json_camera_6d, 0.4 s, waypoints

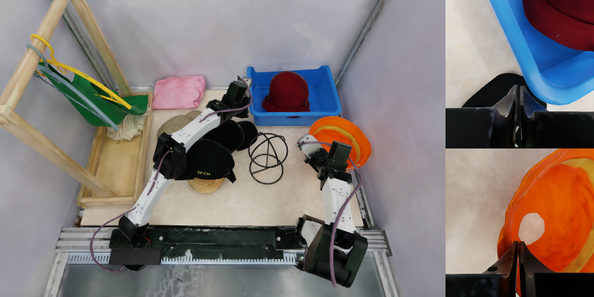R 375 46 964, -1 -30 96, 71 -67 -20, 2. L 104 -169 1092, 47 -28 84, 88 26 -41, 0. Camera 983, -2 -50 -87
{"right": {"position": [0.375, 0.046, 0.964], "rotation": [-0.701, -0.679, -0.218, 0.713, -0.672, -0.200], "gripper": 0.002}, "left": {"position": [0.104, -0.169, 1.092], "rotation": [0.104, -0.923, -0.370, 0.876, 0.261, -0.405], "gripper": 0.000}}

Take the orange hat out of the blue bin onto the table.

{"right": {"position": [0.375, 0.051, 0.968], "rotation": [-0.702, -0.682, -0.206, 0.712, -0.676, -0.188], "gripper": 0.038}, "left": {"position": [0.104, -0.169, 1.092], "rotation": [0.108, -0.927, -0.359, 0.878, 0.258, -0.403], "gripper": 0.000}}
